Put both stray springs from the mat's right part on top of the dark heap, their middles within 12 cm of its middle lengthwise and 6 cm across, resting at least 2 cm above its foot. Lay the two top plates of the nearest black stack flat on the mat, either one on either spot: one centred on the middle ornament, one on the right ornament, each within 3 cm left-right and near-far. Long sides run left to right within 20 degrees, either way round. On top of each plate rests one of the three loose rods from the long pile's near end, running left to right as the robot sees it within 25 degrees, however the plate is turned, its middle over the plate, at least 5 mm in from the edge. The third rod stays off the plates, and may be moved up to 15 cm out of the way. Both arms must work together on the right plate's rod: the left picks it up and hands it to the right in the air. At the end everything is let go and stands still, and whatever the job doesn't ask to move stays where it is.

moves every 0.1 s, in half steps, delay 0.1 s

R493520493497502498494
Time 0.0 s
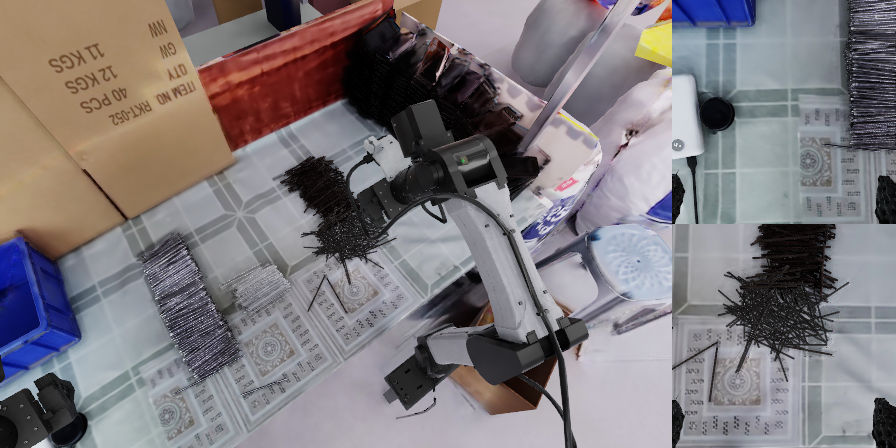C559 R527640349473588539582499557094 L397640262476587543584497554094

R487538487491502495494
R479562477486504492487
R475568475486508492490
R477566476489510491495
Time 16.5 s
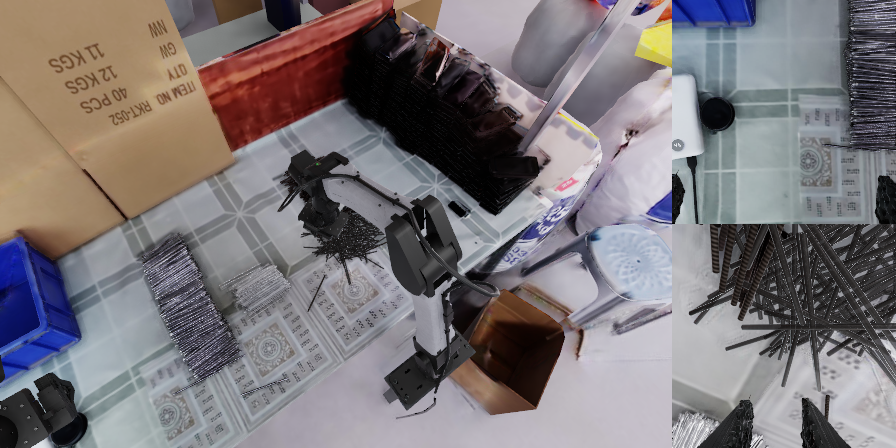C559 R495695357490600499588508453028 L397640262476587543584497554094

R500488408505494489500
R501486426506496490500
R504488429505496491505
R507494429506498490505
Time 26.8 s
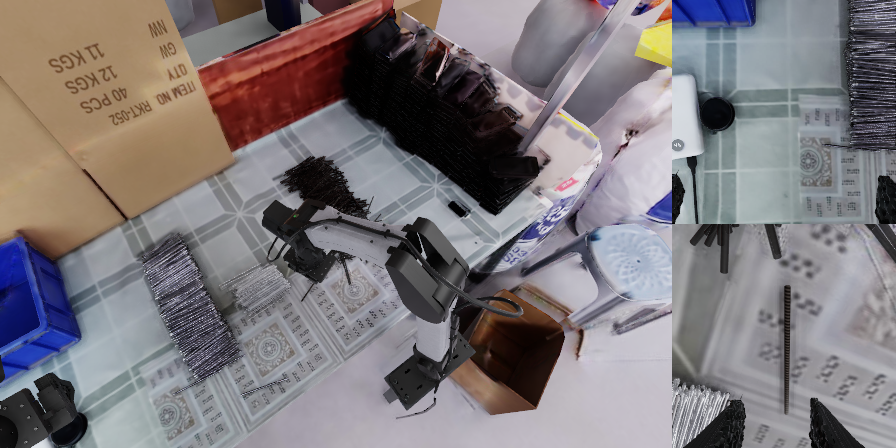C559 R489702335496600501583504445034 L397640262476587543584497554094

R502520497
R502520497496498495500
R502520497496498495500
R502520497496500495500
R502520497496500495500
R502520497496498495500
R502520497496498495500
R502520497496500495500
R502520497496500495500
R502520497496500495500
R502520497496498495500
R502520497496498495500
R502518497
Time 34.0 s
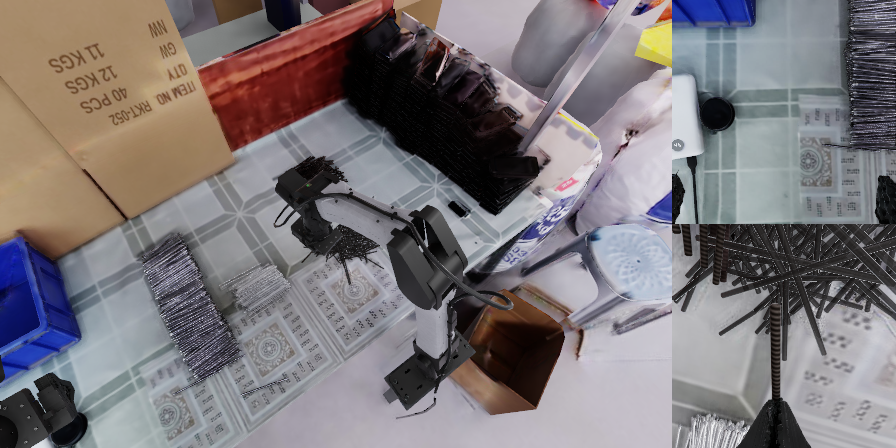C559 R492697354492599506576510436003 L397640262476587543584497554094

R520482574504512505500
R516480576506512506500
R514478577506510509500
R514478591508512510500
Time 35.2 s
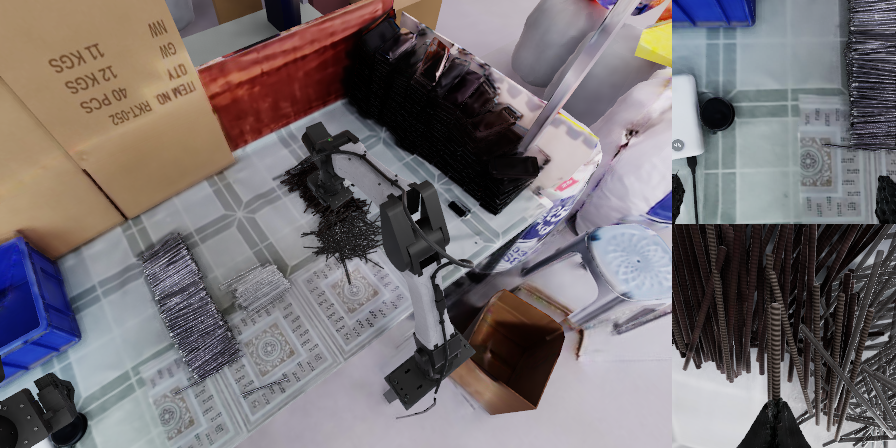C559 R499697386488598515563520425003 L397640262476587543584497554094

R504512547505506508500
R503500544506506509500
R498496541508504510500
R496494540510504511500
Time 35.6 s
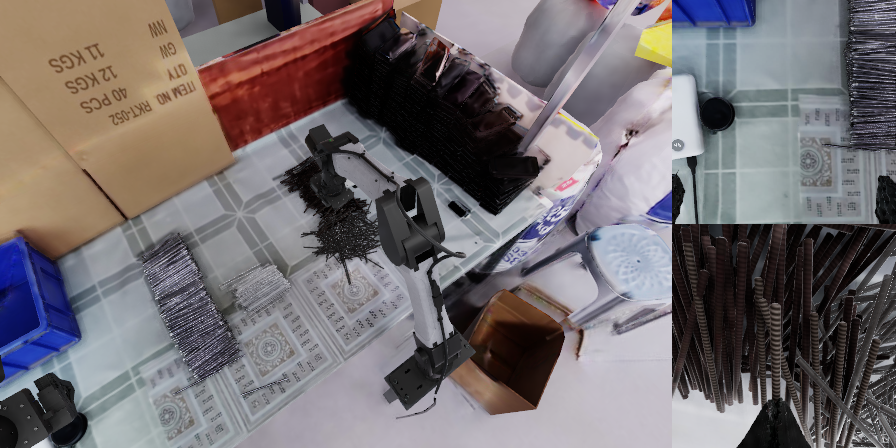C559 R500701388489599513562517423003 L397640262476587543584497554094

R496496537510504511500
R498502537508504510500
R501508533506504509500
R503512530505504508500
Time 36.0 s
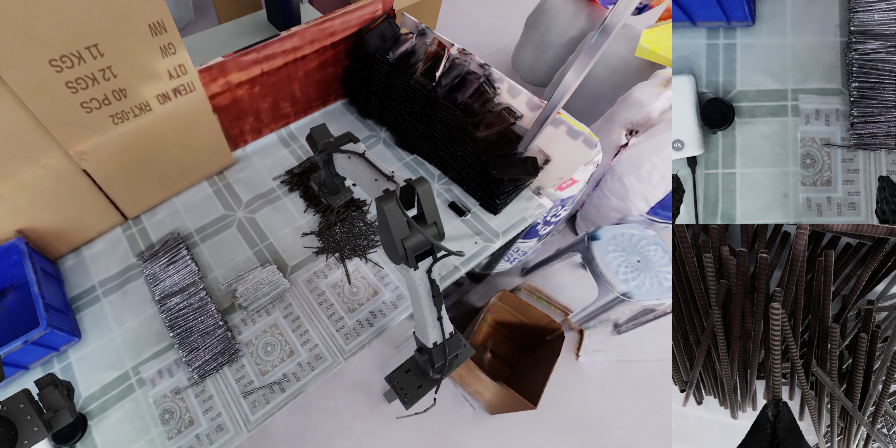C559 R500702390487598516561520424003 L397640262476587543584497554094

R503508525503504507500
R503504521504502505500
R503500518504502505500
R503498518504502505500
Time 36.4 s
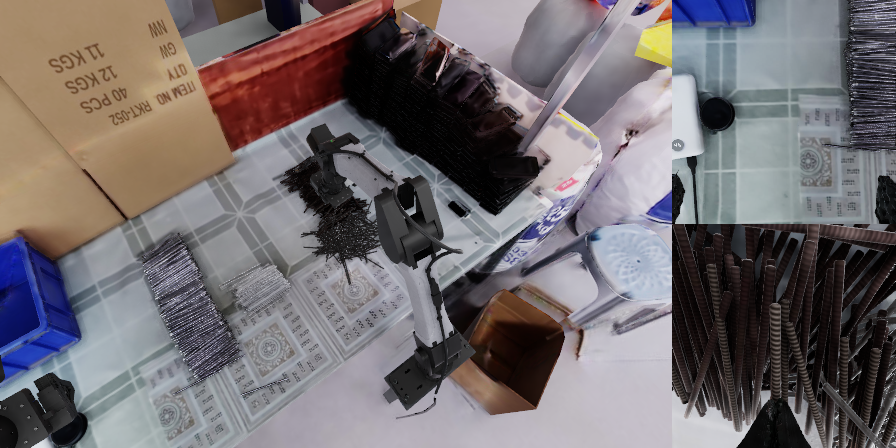C559 R499703391487598516561521424003 L397640262476587543584497554094

R504498517501504506500
R505500515501504506500
R505498515501504506500
R505500515501504506500
R505500515501504506500
R505498515501504506500
R505498515501504506500
R505500515501504506500
R505500515501504506500
R505498515501504506500
R505500515501504506500
R505500515501504506500
R505498515501504506500
R505498515502504504500
R505498515501504506500
R505500515501504506500
R505500515501504506500
R505500515501504506500
R505498515501504506500
R505500515502504504500
R503500514
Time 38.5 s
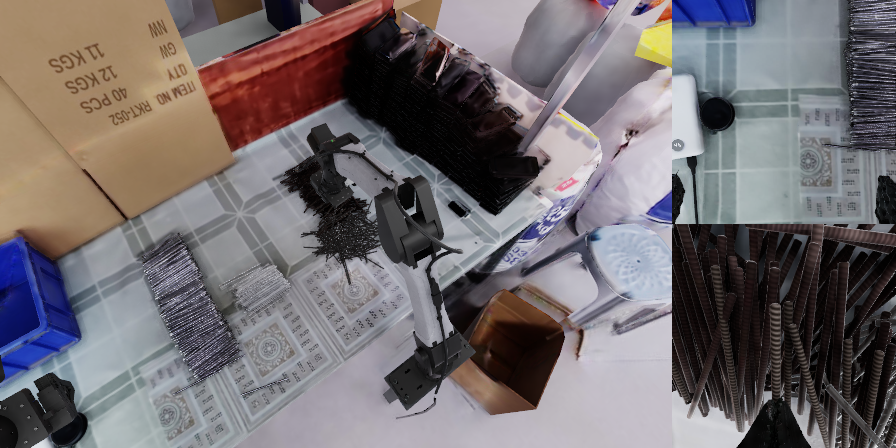C559 R500703392486598517561522424003 L397640262476587543584497554094

R502500513
R502500513
R501500510
R501498510502502504514 L503508502497508501500
R502498513502502504513 L507518504494514501500
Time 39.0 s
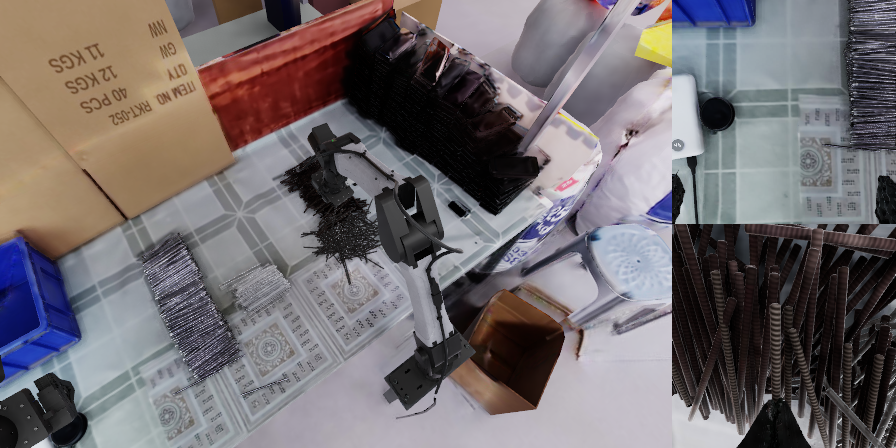C559 R500703392486598517561522424006 L397640262476587543584497554094

R508476510502504501509 L514534508490528501492
R514454508 L519548512486538503492
R532432506505506496500 L521548515488546504489
R552414504507508493500 L523544519490548505494
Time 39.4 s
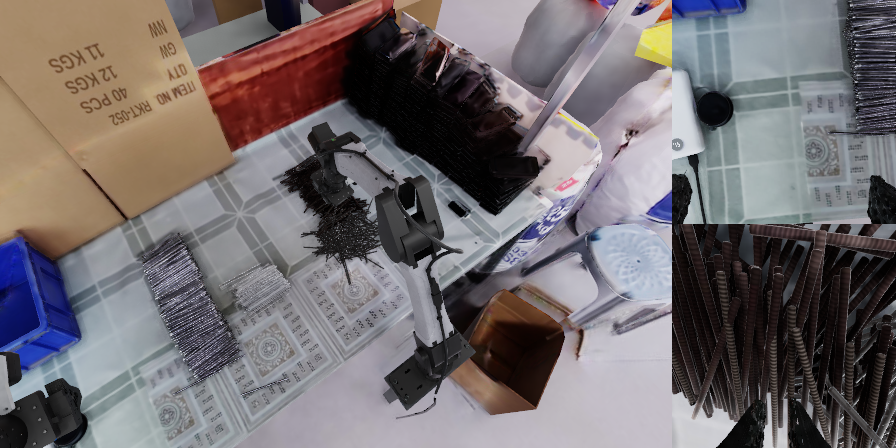C559 R500701393486597518560523424015 L399647262481591538590500543084

R560414497507508488500 L519532519494542506500
R579406495511508486513 L519530519494540506494
R590400495515508483513 L519530519495538504494
R602404490517508480507 L522532518493540503500
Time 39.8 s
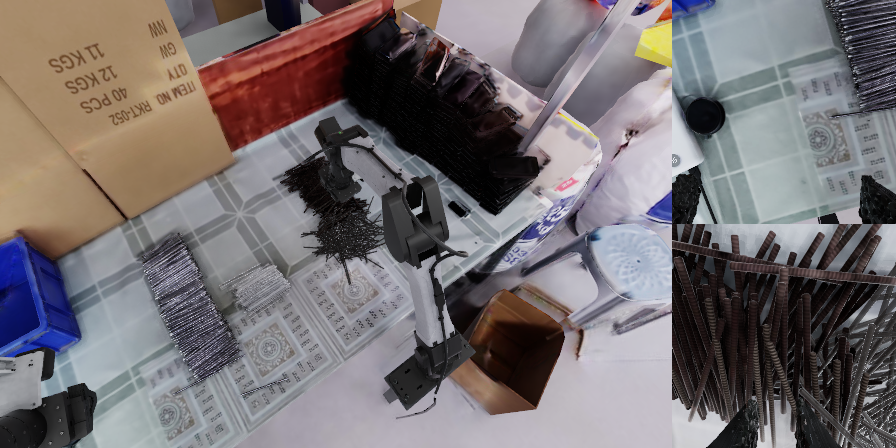C559 R508695392491598518559520422027 L401652263486592536596504526076

R588426487512506481500 L517526515496532502500
R592442481508506479510 L517528515494532501494
R594446481508506479510 L518532516494532501494
R607444475509508475505 L520538517493536500500
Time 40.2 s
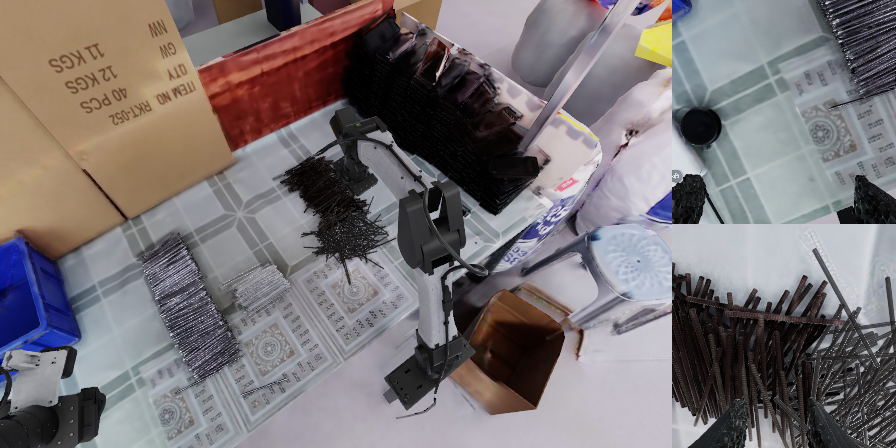C559 R519690391498598521558518421036 L403656264490593535599507512070

R592440481510508480500 L517532515494530499500
R590436483513506480509 L517532515494530499493
R594438481511506479509 L518534516491532499493
R606440476510508476506 L523540516491534499500
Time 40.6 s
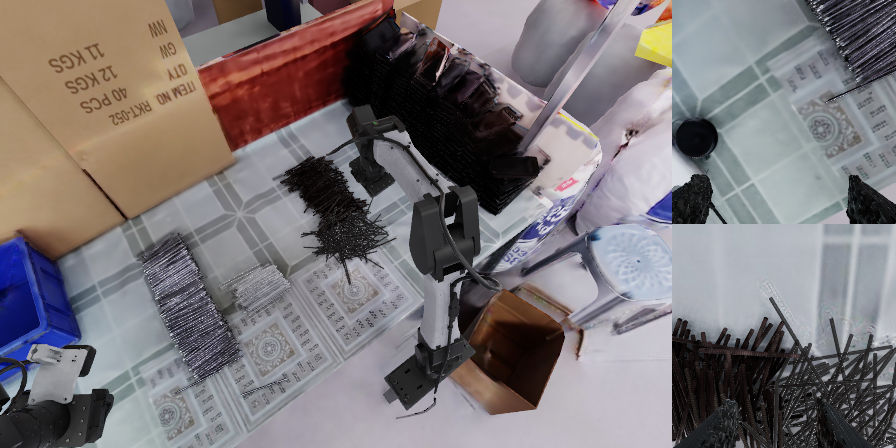C559 R530685389506597524557516420045 L405660265493594532600508498064

R590442480511508479500 L518534513492528497500
R591442479511506479510 L517536511491528499494
R594442478509506477509 L517536511491530499494
R606440476510508476505 L521542511488534500500
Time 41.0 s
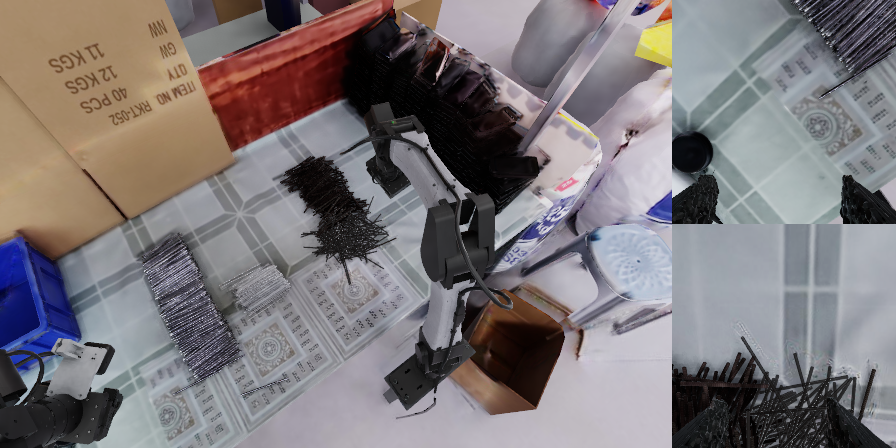C559 R542681387514596526556514418054 L407665267497596529599508485059

R591444479509506477500 L516536508491528499500
R590444480510506476508 L515536507490530501494
R592444484509506475508 L515538507490530501494
R607442484510508473500 L516544508487534502500
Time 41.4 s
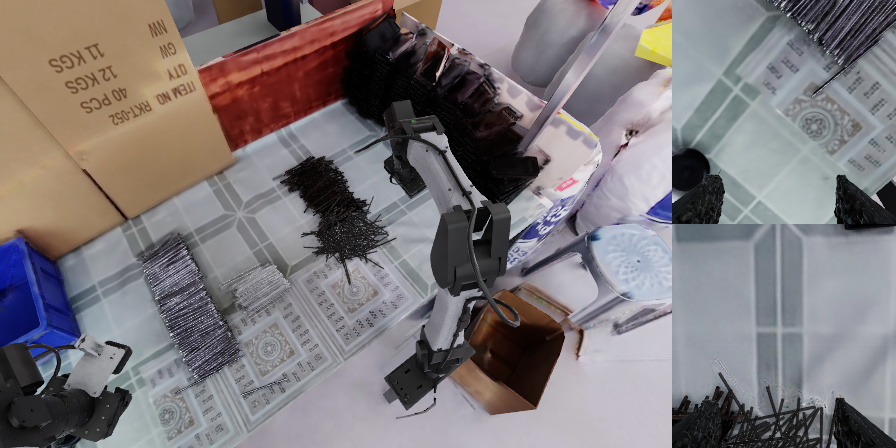C559 R554677386522593528555512417061 L409669268500597526596508471053

R591446486509506477500 L514538504487528502500
R591446490510506476505 L514536504487528502494
R591446498511504474505 L513538501487530502494
R605446502512506472500 L515544502485532502500
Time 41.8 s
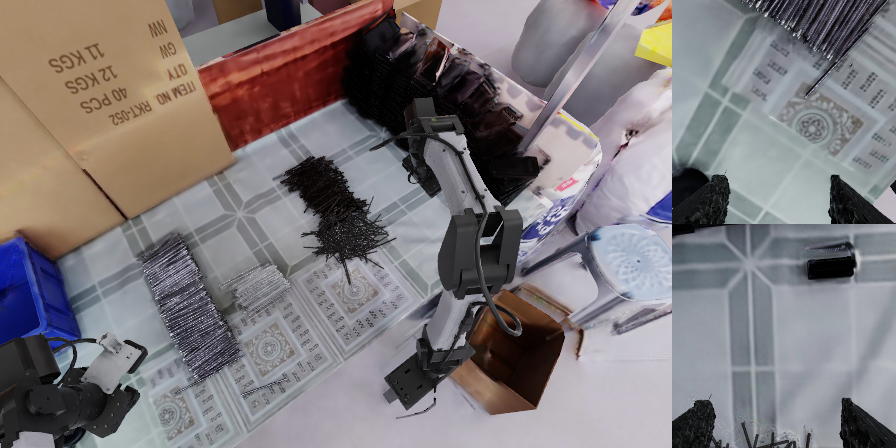C559 R566674386530591527553508416066 L411673269503598522591507459048

R589448501513506475500 L514538500486528500500
R589446513516506474500 L513538501486528503494
R589444520518504476500 L514538500486530503494
R603444528519506474500 L517544499485532502500
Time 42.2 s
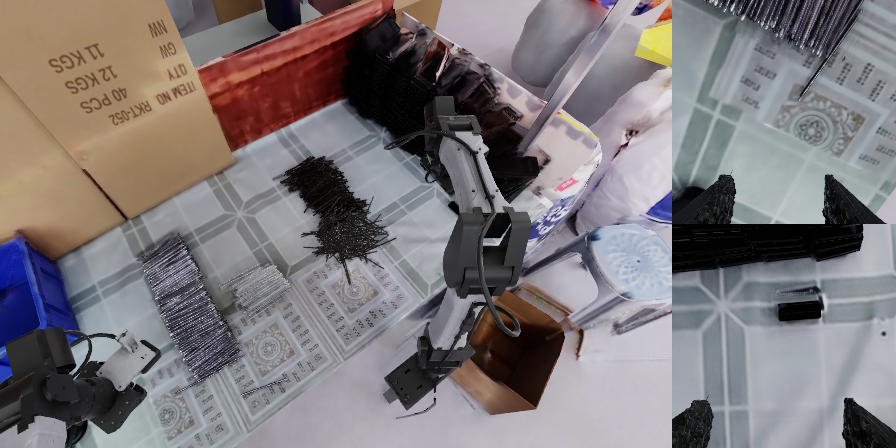C559 R577673386537589527552504415066 L413677270504598518585506448044

R587446526518506476500 L514538497486526500500
R586446537519506474500 L514540497486528500493
R585448548517504473500 L514540497485530502493
R601450558518506471500 L518546497483534501500
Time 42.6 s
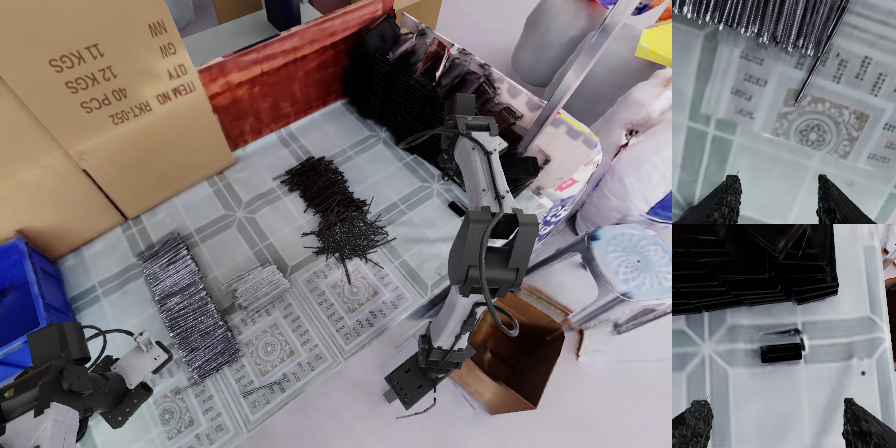C559 R588671388544586528551502414066 L414682271504599514578505437038

R588456548516506474500 L515538495485528502500
R586458547516506474500 L515542495485528502495
R589456550517506473500 L517548496485532502495
R597454556518508471500 L518554497482534503500
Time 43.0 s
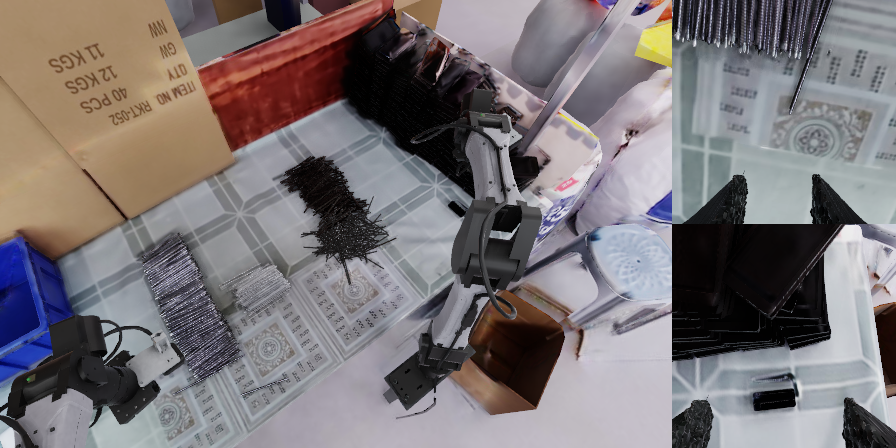C559 R600670394551581529550500414066 L416687273504600508567503426031

R581456543518508476500 L516544493485526502500
R564460533515506479500 L513544494486524503500
R550462529515504483500 L513548494489522503500
R549466528515504483500 L516554493487522502500
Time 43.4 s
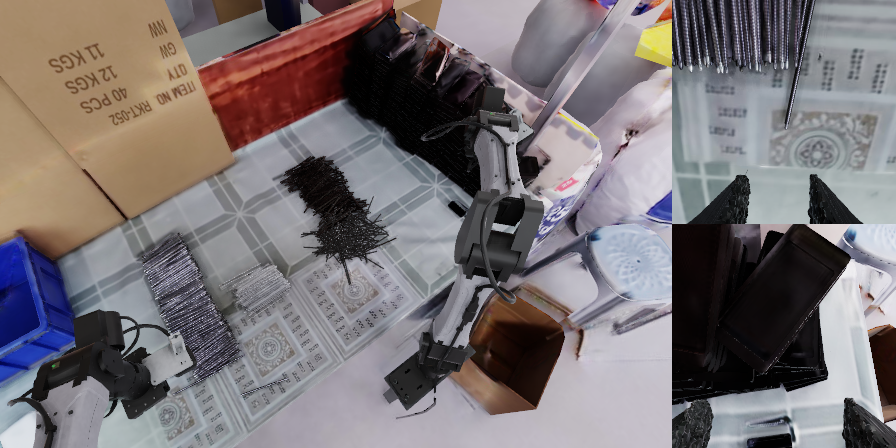C559 R608671398555578530550498413066 L418693274503600504558501418031

R550470526514506485500 L516550493487520502500
R542468524513506487500 L510536495491514504500
R533464518513506487500 L509530494492512502500
R527460517515506488500 L506528490492508502500
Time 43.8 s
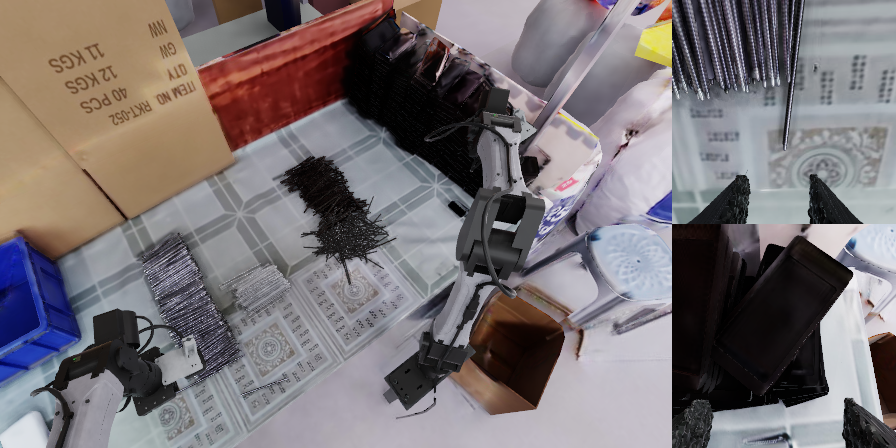C559 R611672399556577530550497413066 L420698274503600502552500415031

R526456516515506488500 L508532486490508501500
R527458514515506488500 L510532487490508501500
R525458513514506490500 L512532489490510501500
R526458511514506490500 L512530489490510501500
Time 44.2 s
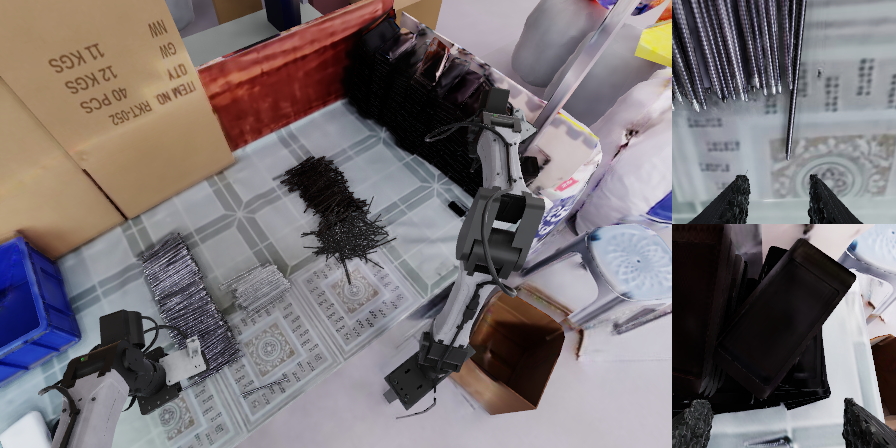C559 R611672400557577531550498413066 L420701275502600502550501414031

R524460510514508490500 L508526486490508501500
R524460510514508490500 L508520484488506500500
R526458511514508490500 L506516483489504498500
R526458511514508490500 L506514483489504498500
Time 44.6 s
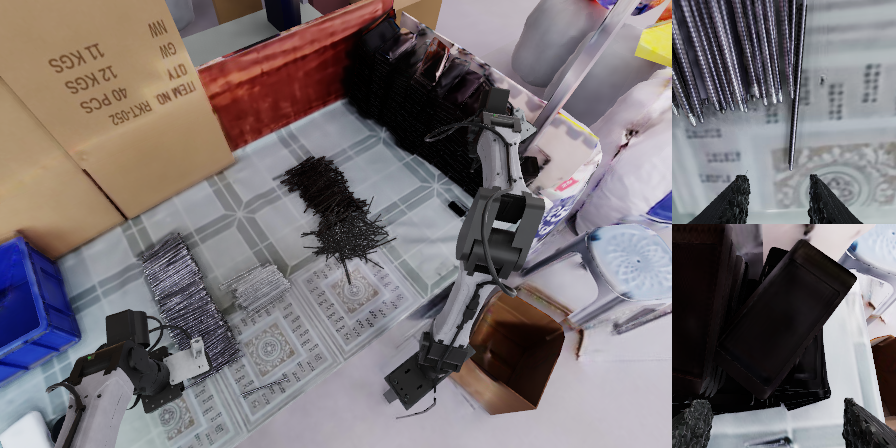C559 R611672400557576531550498414066 L420702276501600502549501413031

R524458510514508490500 L506514483489504498500
R526458511514508490500 L507514481489504498500
R526458511514508490500 L507514481489502498500
R524458510514508490500 L507512481489502498500
R524460510514508490500 L507512481489502498500
R524460510514508490500 L507514481489502498500
R526458511514508490500 L507512481489502498500
R526458511514508490500 L507512481489502498500
R526458511514508490500 L507514481489502498500
R526458511514508490500 L507514481489502498500
R526458511514508490500 L507514481489502498500
R523464509511506490500 L507514481489502498500
R515476507509504494500 L507512481489502498500
